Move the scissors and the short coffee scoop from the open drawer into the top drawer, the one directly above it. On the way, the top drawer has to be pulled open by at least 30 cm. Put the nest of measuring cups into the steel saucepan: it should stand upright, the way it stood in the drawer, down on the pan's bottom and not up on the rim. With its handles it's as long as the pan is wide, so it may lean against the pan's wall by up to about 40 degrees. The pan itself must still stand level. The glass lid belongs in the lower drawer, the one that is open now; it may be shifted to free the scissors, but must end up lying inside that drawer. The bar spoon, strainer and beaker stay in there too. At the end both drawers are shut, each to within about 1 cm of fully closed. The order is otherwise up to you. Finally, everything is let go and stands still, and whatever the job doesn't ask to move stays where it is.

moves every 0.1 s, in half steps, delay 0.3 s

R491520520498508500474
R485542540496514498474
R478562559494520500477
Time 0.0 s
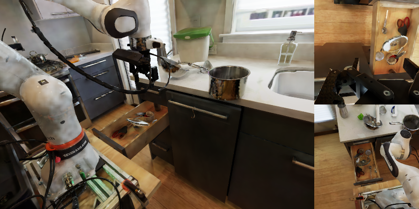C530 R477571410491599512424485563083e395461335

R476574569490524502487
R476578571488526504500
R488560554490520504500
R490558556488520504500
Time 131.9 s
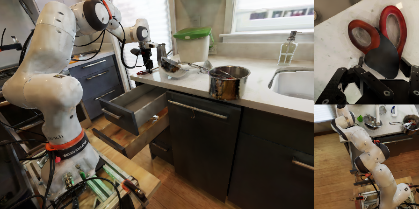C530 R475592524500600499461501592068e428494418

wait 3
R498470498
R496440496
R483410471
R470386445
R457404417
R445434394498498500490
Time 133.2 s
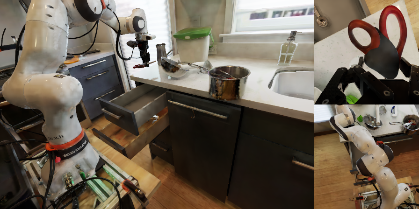C530 R469577516498600499461500592068e425484410

R453494389
R461492405500500496490
R459488401500500496490
R457490397500500496490
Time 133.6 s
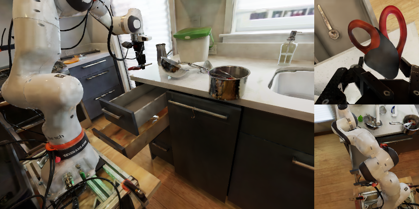C530 R462578504496600496460502592068e422475401

R453492391498500496490
R461492407
R459496405500500496490
R457500401
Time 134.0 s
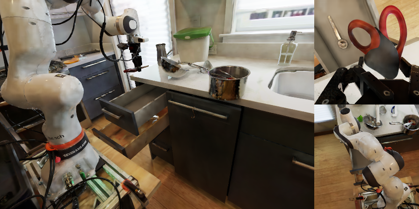C530 R457578494495600494459503591068e419470394

R453506393502500498490
R463504409
R467522413504502496490
R470542419506502494490
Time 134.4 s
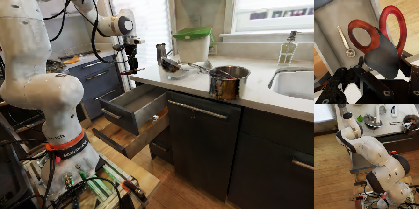C530 R451579482493599492458504590068e417465385

R469560417506502492490
R474550431506500492490
R482560445506502492490
R491566462508502490490
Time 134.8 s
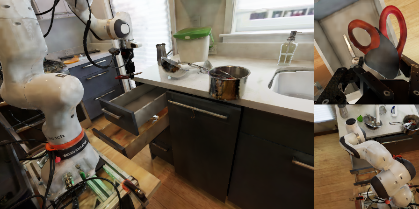C530 R448583474493600493458503591068e416463380

R497580468508502490490
R499570474506502490490
R501578480504502490490
R504584486506502490490
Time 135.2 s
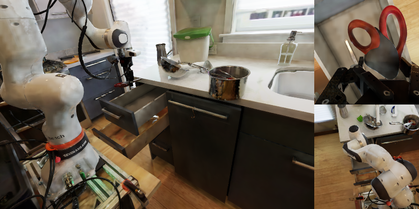C530 R446593470495600496458502591068e415463379

R506594490506502490490
R506578490504502492490
R504580490504502494490
R504576492504502494490
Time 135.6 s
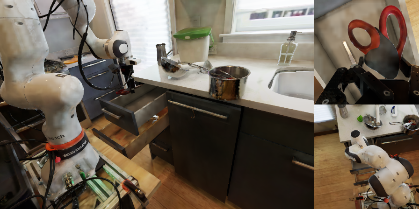C530 R447606469498600498458501591068e417465386

R504570492504502496490
R500566492
R500556492
R500546494
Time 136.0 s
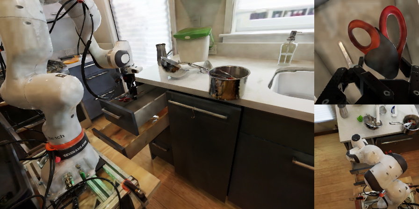C530 R448616469500600498458502591068e418469392

R502530496
R504522498
R504518498
R502516498
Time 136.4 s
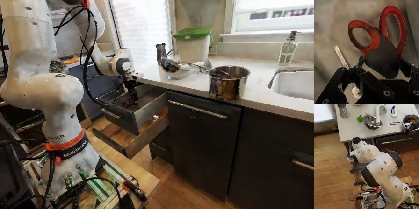C530 R448625468500600498459502591068e419472398

R502518498
R502514498
R502514498
R502514498
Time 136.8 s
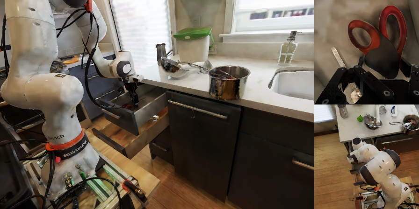C530 R448628468500600498459502591068e420474400

R502510498
R502506496
R502500496
R502498496
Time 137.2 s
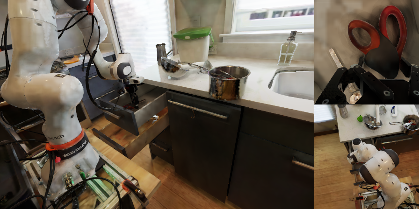C530 R448630468500600498459502591068e421475402

R502496496
R502496496
R502496494
R498498492
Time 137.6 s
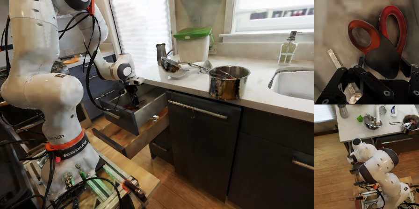C530 R448630468500600498459502591068e421476402

R496498490
R496496492
R496496494
R498494496
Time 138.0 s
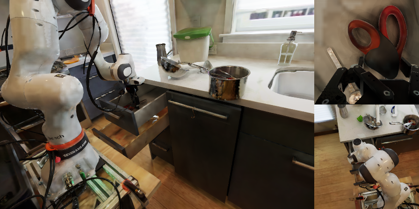C530 R448631468500600499459501591068e421476402

R498494498
R498494498
R500494500
R500496500
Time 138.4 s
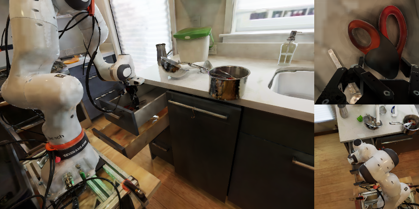C530 R448631468500600499459501591068e421475402

hold
hold
hold
hold
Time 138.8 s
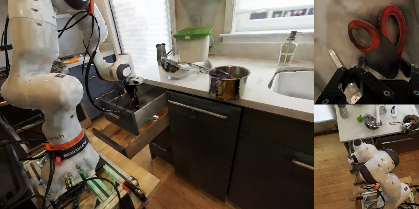C530 R448630468500600500459500591068e421475401

R500502500500500500514
R500500500500500500513
R500500500500500500513
R500500500500500500506
hold
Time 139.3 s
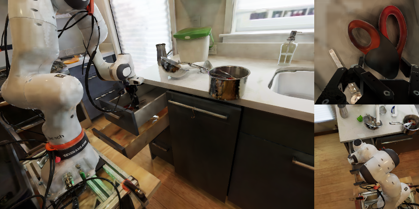C530 R448630468500600500459500591078e421475401

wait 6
R500470500
R500438500
R500392500
R500356496
R491334478496494502500
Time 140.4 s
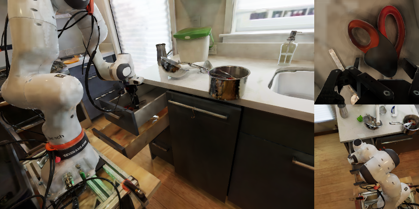C530 R448628468500600500459500591081e420473399

R481328459496490502500
R464342431492484506500
R451358410490478508500
R443402402486476510500
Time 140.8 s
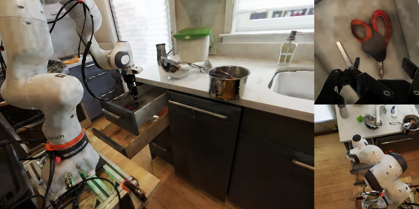C530 R447608469498600500457499590081e417466386

R441442400484476510500
R441472404482478509500
R456492429484482506500
R456502433486484506500
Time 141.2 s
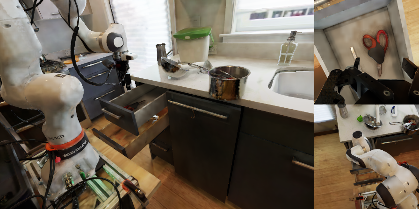C530 R439590457492600494448500585081e413459368

R452506432486482506500
R446506424484482508500
R456502439488486506500
R454500437494486506500
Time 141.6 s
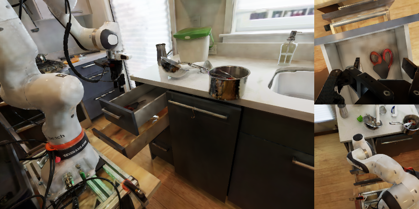C530 R432589446488598486440504580081e411458360

R450500434500486504500
R442502426504484506500
R450500438504488504500
R450502436506488504500
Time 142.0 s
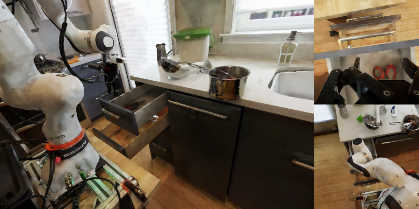C530 R425591437486597480433506574081e409458355

R448506436508486504500
R446510434510486504500
R454532447508488502500
R465552461508492500500
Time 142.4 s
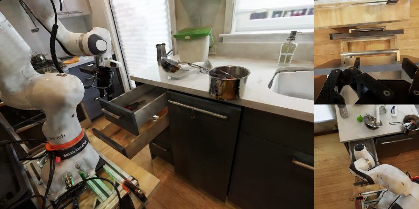C530 R417592427484597479428503569081e407458345

R481572481506496498500
R492584494
R500584506
R504582512
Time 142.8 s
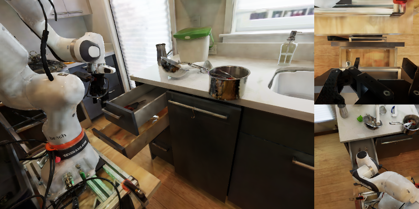C530 R411598419484597482424500565081e407459340

R507578518
R511574522
R521556535
R533538547500502498500
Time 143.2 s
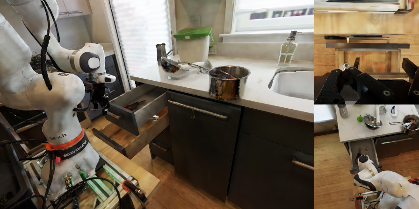C530 R411608418484597483424499565081e408458349

R546522565504502496500
R558512578506502492500
R567510586510502488500
R579510592512500486500
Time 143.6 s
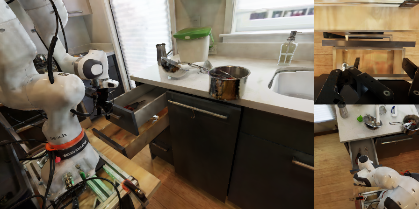C530 R414614422485598484424499565081e409458360

R589510605517500483500
R595508609517500483500
R597508611517498481500
R597508613517500481500
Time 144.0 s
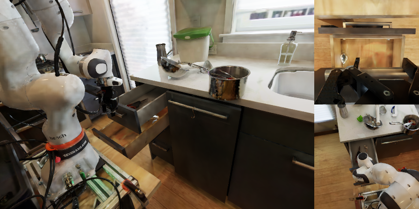C530 R421614431489599490425498566081e411459366

R577508590512500484500
R575508590512502484500
R577508590512502484500
R583508599515502482500
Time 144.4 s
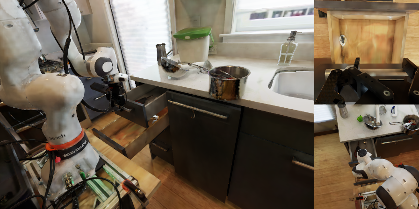C530 R429614441495600497424498565081e412460371

R571508584512502484500
R575508590514502484500
R579508594515502482500
R585508601517502481500
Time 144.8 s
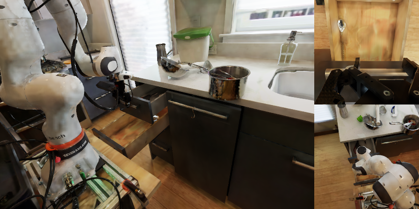C530 R437614449500600502424499564081e414462377

R571508586512504484500
R575506590514504484500
R579506594514504484500
R577506592514502484500
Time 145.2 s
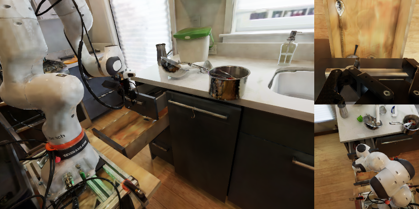C530 R445615459506599509423499564081e416464383

R581506597514502484500
R581506599512502486500
R565506582510502488500
R564506578508502488500
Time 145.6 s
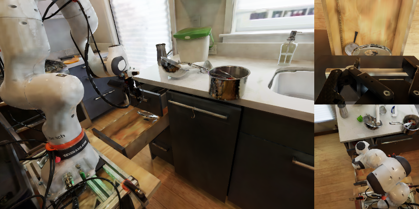C530 R453615467510598514424499565081e418466388

R560506574508500490500
R556506570508500490500
R550506564506500490500
R546506559506500490500
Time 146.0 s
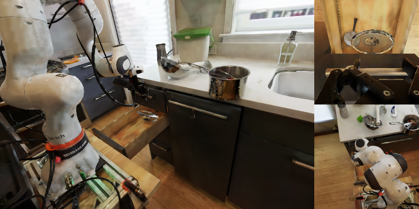C530 R458615473513598516424499565081e419469392

R542506555506500492500
R540504551506500492500
R538504549506500492500
R537504547506500492500
